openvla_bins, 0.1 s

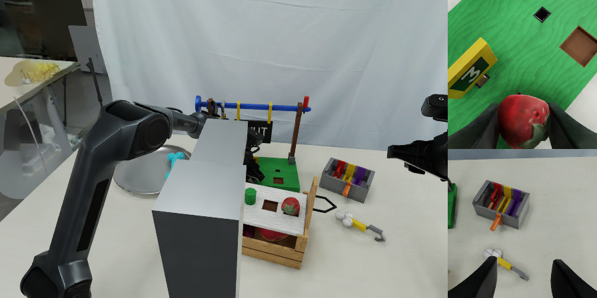R 360 26 500, 19 15 97, 97 15 -21, 41. L 78 77 826, 41 55 73, 60 44 -67, 37. Camera 566, 0 -83 -56

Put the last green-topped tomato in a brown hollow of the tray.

128 128 128 128 128 128 108 131 125 117 126 133 132 65
